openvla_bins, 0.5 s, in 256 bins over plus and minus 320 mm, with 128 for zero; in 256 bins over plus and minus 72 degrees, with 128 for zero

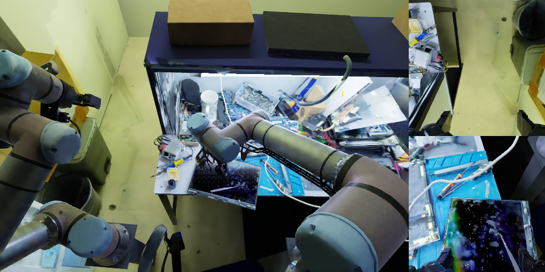R 107 126 949, 42 55 72, -20 83 -52, 88. L -399 -104 744, 0 9 100, -100 -7 1, 87. Camera 992, 2 -54 -84

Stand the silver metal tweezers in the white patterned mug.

113 151 130 128 127 106 255 128 128 128 128 128 128 254
